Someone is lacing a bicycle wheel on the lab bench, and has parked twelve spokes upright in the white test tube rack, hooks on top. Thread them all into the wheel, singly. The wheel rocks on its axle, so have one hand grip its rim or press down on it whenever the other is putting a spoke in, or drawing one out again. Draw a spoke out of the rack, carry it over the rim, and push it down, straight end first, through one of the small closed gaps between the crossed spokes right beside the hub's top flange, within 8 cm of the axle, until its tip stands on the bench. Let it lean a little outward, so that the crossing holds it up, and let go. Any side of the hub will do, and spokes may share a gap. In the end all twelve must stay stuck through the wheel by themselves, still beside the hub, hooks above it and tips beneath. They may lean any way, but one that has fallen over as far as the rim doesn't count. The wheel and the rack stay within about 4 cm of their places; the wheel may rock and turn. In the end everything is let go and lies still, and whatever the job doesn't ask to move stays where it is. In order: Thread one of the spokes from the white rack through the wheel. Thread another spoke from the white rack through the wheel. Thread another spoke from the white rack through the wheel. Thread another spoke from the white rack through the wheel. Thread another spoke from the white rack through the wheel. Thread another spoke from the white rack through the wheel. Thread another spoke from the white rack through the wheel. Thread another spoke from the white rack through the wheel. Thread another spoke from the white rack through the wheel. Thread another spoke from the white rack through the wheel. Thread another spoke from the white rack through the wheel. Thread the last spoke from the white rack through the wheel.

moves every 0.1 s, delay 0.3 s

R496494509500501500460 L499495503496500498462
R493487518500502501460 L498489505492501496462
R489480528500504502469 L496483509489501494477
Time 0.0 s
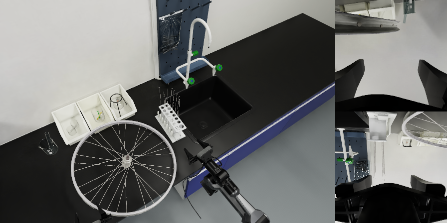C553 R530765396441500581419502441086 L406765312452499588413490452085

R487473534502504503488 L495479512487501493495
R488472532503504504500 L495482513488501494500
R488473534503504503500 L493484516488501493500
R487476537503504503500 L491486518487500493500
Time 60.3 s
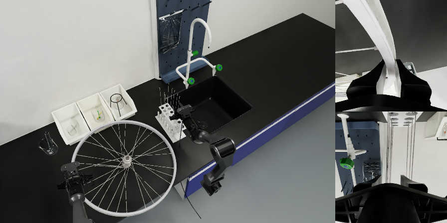C553 R511754458457500591409500457041 L378776350460579547412482456014

R500500500500501500495
R500500500500501500495
R500500500500500500490
R500500500500500500490
R499500500500500500490
R499500499500500499490
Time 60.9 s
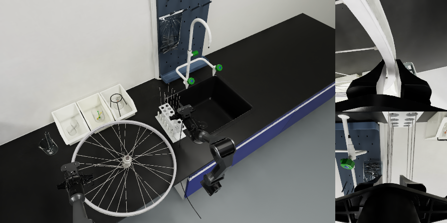C553 R512754458458501591409499458035 L378776350460579547412482456014

R499500500500500500490
R500500500500500500490
R500499500501500500491
R500499500501500500493
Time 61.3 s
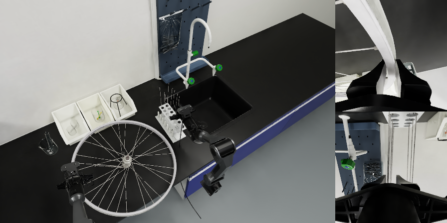C553 R512754458458501591409499458020 L378776350460579547412482456014

R500499500501500500495
R500499500501500500495
hold
hold
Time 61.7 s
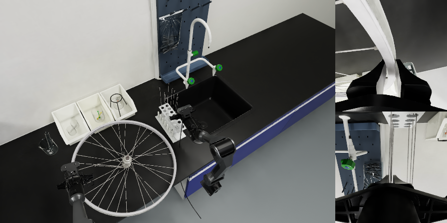C553 R512754458458501591409499458006 L378776350460579547412482456014

hold
hold
R501487497501500501505
R502474495
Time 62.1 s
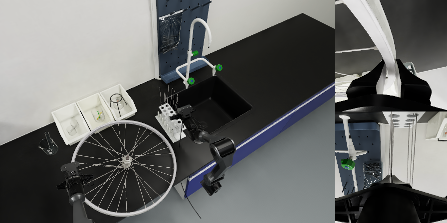C553 R512754458458501591409500458003 L378776350460579547412482456014

R502454494501500501500
R501440495
R501438496
R501441496
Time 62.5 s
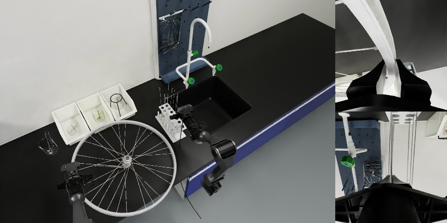C553 R512750457458500591409500458003 L378776350460579547412482456014

R495454491499497500500
R490465486499495500500
R482475479498493499500
R476479473498491499500
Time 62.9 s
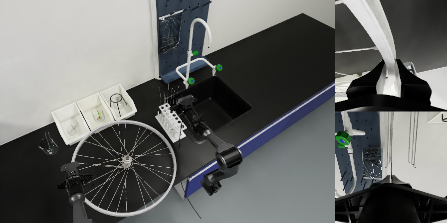C553 R512729457458497591409500458003 L378776350460579547412482456014

R474480471499490499500
R474485469499490500500
R473489467500489500500
R473492467500489500500
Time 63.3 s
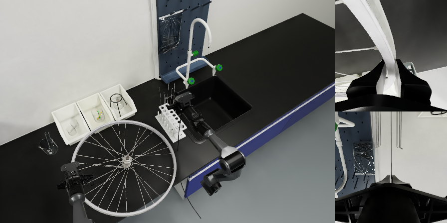C553 R505720450451498587413500451003 L378776350460579547412482456014

R473495466500489500500
R473499466500488500500
R474502466499489499500
R473504466499488499500
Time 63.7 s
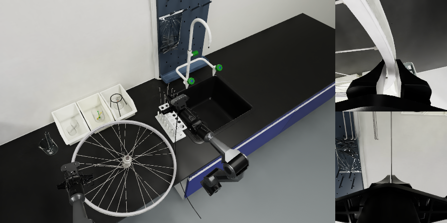C553 R496715439440496580420500440003 L378776350460579547412482456014

R472504466500488499500
R473505467500488499500
R473504466500488499500
R473503465501488500500
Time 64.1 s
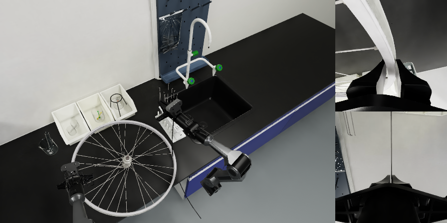C553 R486714428429494571429501429003 L378776350460579547412482456014

R474502466501488500500
R474502466501489500500
R473503466501489499500
R472504468501489499500
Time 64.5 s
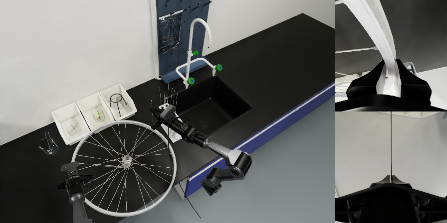C553 R476714416420494560440502420003 L378776350460579547412482456014

R471504469501489499500
R470503468501489499500
R470501468501489499500
R470501468501489499500
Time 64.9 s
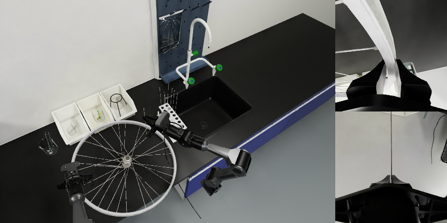C553 R468714404413492548452504412003 L378776350460579547412482456014

R470501467501489499500
R471501468502490499500
R471500467502490500500
R473500469502491500500
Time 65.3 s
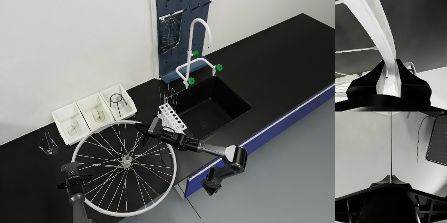C553 R457715391406492534465506406003 L378776350460579547412482456014

R476499472501492500500
R482499479501494500500
R485498483501495500500
R488498486500496500500
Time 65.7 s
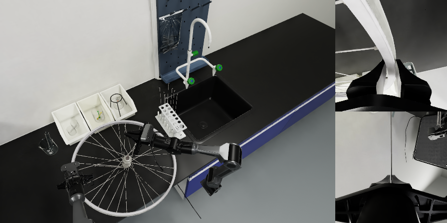C553 R448715380403492523476508403003 L378776350460579547412482456014

R489497487501496500500
R491497489501497500500
R493497491
R494497492500498500500
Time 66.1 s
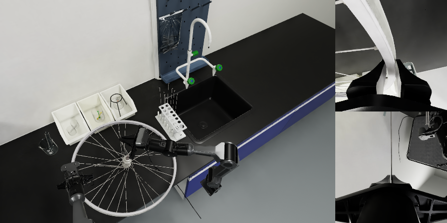C553 R444716375402492518481508402003 L378776350460579547412482456014

R495497493
R495497493500498500500
R495498493
R497498496
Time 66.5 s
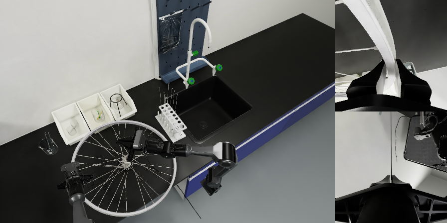C553 R441715371401492515484509402003 L378776350460579547412482456014

R499497498
R501497500
R501496501
R501497501
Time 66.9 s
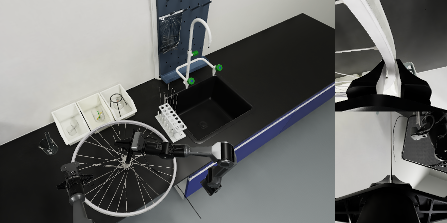C553 R439716370401492514485510402003 L378776350460579547412482456014

R501497501
R501497501
R501498501
hold
hold
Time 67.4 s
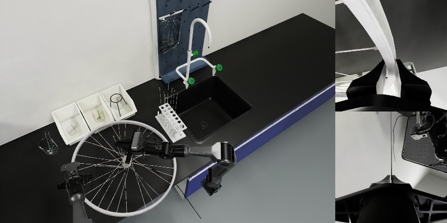C553 R439715369401492514485510402003 L378776350460579547412482456014

hold
hold
hold
hold
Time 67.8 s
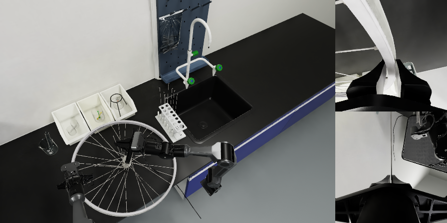C553 R439715369401492514486510402003 L378776350460579547412482456014

R499507500
R497516499500499501500
R495530498
R491542497500498501500
R488548498500498499500
R486548497499498498500
R485545498498499497500
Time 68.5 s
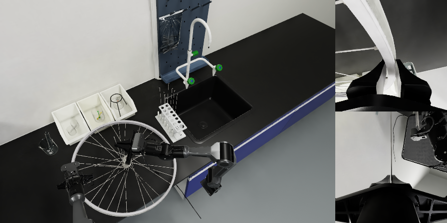C553 R439720370401491514485509401003 L378776350460579547412482456014

R484544499497499497500
R485542499497499496500
R488539499498499496500
R493530498499499497500
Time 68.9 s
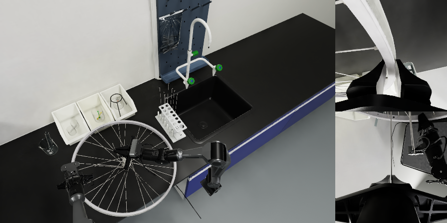C553 R434735370401494513487508401003 L378776350460579547412482456014

R496524496501499497500
R498520495503499498500
R499519495504499498500
R500516495504499498500
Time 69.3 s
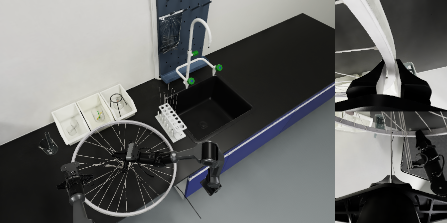C553 R430746371401499513487506401003 L378776350460579547412482456014

R501514495503499498500
R501511495503499499500
R501511495503499499500
R501511495503499499500
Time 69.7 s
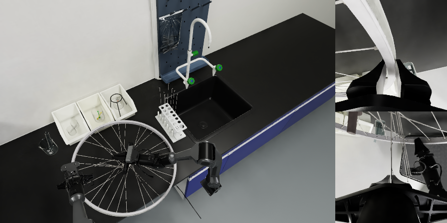C553 R430752371401502513487509401003 L378776350460579547412482456014

R501511495503499499500
R501508496
R501505496
R502503496
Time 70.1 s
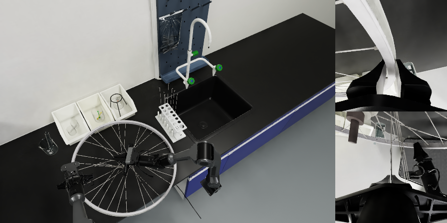C553 R429755370401503513488511401003 L378776350460579547412482456014

R502502496
R502501496
R502502496
R502501497
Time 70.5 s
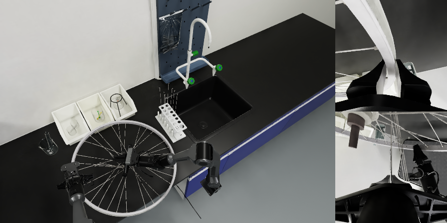C553 R429756370401503513488512401003 L378776350460579547412482456014

R501501497
hold
hold
hold
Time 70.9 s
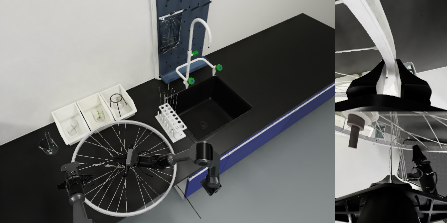C553 R430757370401503512488513402003 L378776350460579547412482456014

R500500500500500500539
R500500500500500500539
R500500500500500500526
R500500502500500500506
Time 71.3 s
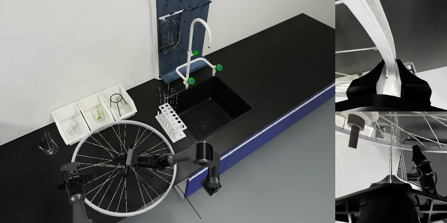C553 R430757370401503512489514402009 L378776350460579547412482456014

R500499502
R500499502
R500500502
R513498500499501500500
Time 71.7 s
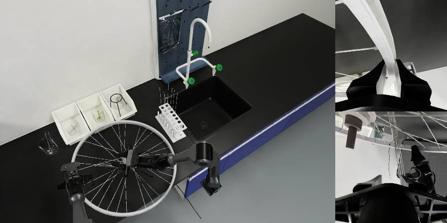C553 R430757369401503511489513401041 L378776350460579547412482456014

R526496499498500501500
R537493497497500502500
R542490497496500503500
R537491497497500503500
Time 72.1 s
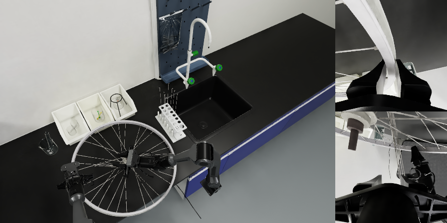C553 R433758369401505512489513401041 L378776350460579547412482456014

R534493504497502503500
R532495511498504502500
R532498522498507501500
R530500529498509501500
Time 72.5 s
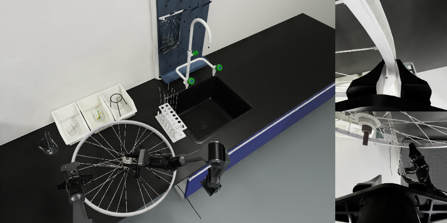C553 R446755368401502512488508401041 L378776350460579547412482456014

R528502532498510501500
R526503534498511501500
R524504536499511501500
R523504537499512500500
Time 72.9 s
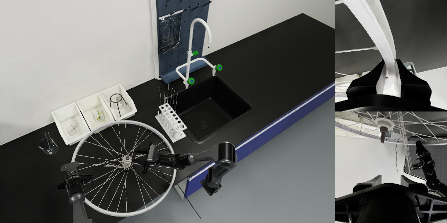C553 R456753375402500519481507402041 L378776350460579547412482456014

R523504537499512500500
R523505536499512500500
R523506536499512499500
R523506536498512499500
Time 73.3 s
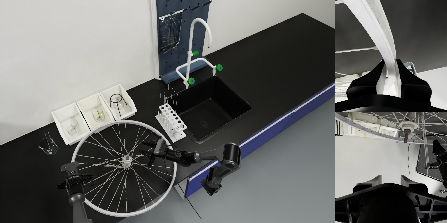C553 R466752388406498534466505406041 L378776350460579547412482456014

R524506537498513500500
R523508536498512499500
R523509536498512499500
R523507536498513499500
